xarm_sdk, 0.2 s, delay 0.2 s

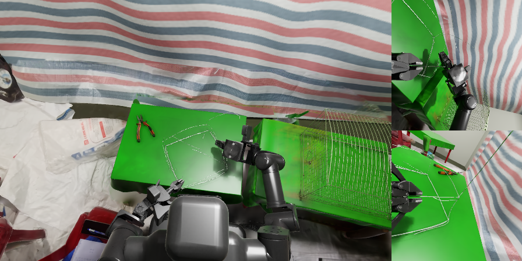R 530 -110 103, 47 74 -49, 28 -65 -71, 4. L 284 69 226, 66 -70 -25, -72 -70 6, 2. Camera 15 4 1340, 43 0 -90, 2 -100 1
right.set_servo_cartesian([529.8, -110.5, 102.9, -124.4, -30.6, -13.2])
right.set_gripper_position(30)
left.set_servo_cartesian([284.3, 69.1, 226.4, 166.7, -74.9, -33.0])
left.set_gripper_position(15)

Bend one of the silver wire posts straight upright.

right.set_gripper_position(3)
left.set_servo_cartesian([309.2, 73.0, 229.0, 155.9, -69.0, -22.2])
left.set_gripper_position(0)
